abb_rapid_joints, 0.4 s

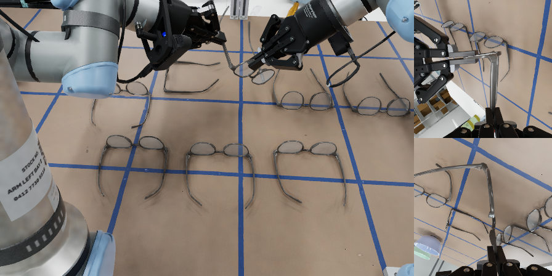R joints 93 -82 119 -131 -43 66, 463 -15 180, -1 74 -67, -89 -32 -33, 4. L joints -89 -97 -136 5 46 -203, 499 60 213, 49 -69 -53, 12 66 -75, 4. Camera -134 47 572, 69 4 -72, 6 -100 1
T_ROB_R: MoveAbsJ [93.1,-81.8,119.4,-130.5,-42.6,66.3], vmax, fine, tool0;
T_ROB_R: g_MoveTo 4.0;
T_ROB_L: MoveAbsJ [-89.0,-96.8,-136.0,5.3,45.5,-203.3], vmax, fine, tool0;
T_ROB_L: g_MoveTo 3.7;

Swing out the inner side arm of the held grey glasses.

T_ROB_R: MoveAbsJ [93.1,-81.9,119.4,-130.4,-42.6,67.4], vmax, fine, tool0;
T_ROB_R: g_MoveTo 0.1;
T_ROB_L: MoveAbsJ [-87.8,-94.5,-138.0,5.2,44.9,-202.8], vmax, fine, tool0;
T_ROB_L: g_MoveTo 19.5;
